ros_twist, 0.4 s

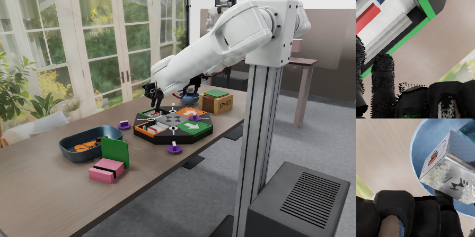R 586 -373 75, -1 0 -100, -87 -49 1, 39, tips -15 -127 197, -1 -165 193, 0 -131 118, 8 -123 102, 20 -127 101. L 573 -36 78, -1 -1 -100, 99 -11 -1, 19, tips -25 146 188, -11 161 180, -19 132 96, -3 134 89, 8 132 78. Camera -325 938 550, 56 -73 -38, -79 -61 0

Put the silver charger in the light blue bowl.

right_twist: {linear: {x: 0.000, y: 0.000, z: -0.028}, angular: {x: 0.00, y: 0.00, z: 0.00}}
right_gripper: {position: 0.000}
right_thumb: {thumb_x: 0.000, thumb_y: 0.000, thumb_z: 0.000}
right_index: {index_x: 0.000, index_y: 0.000, index_z: 0.000}
right_middle: {middle_x: 0.000, middle_y: 0.000, middle_z: 0.000}
right_ring: {ring_x: 0.000, ring_y: 0.000, ring_z: 0.000}
right_little: {little_x: 0.000, little_y: 0.000, little_z: 0.000}
left_twist: {linear: {x: 0.000, y: 0.000, z: 0.000}, angular: {x: 0.00, y: 0.00, z: 0.00}}
left_gripper: {position: 0.020}
left_thumb: {thumb_x: 0.000, thumb_y: 0.000, thumb_z: 0.000}
left_index: {index_x: 0.000, index_y: 0.000, index_z: 0.000}
left_middle: {middle_x: 0.000, middle_y: 0.000, middle_z: 0.000}
left_ring: {ring_x: 0.000, ring_y: 0.000, ring_z: 0.000}
left_little: {little_x: 0.000, little_y: 0.000, little_z: 0.000}
